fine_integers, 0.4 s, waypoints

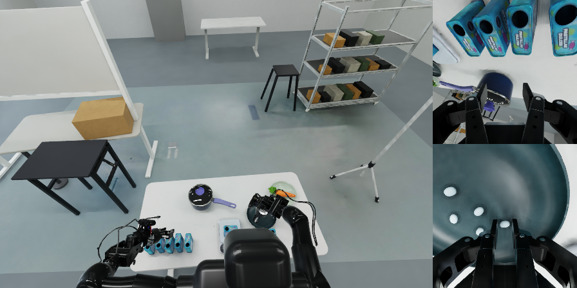R 431 -181 22, 10 14 -98, -81 58 0, 23. L 317 357 176, 48 -39 -79, 29 92 -27, 56. Camera -77 63 1296, 69 0 -73, -3 -100 -3
43140,-18099,2153,-13675,26531,1195,2263,31672,35708,17644,2806,25303,-4703,5561

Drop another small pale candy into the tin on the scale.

43182,-18077,2084,-13663,26533,1210,0,31668,35706,17640,2807,25301,-4697,5618
